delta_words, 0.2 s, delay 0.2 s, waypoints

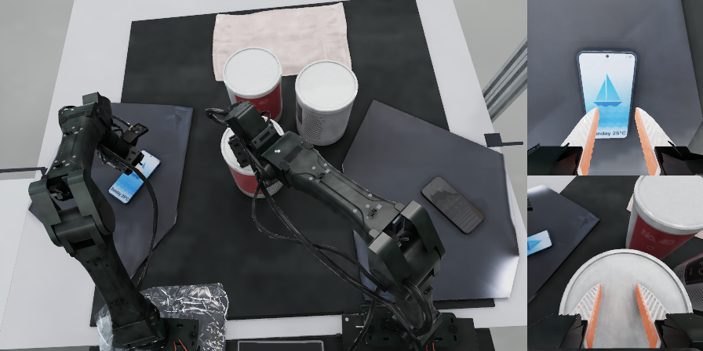R -98 749 399, -33 74 58, 87 1 49, 41. L -426 888 397, 4 100 -3, 84 -5 -54, 42. Camera 957, -7 92 38, 100 8 0

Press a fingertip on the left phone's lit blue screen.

R right 9 down 16 away 1 tipnear 1 cw 2 tipright 1 close 1 L left 11 up 11 near 7 tipaway 1 tipleft 3 close 1
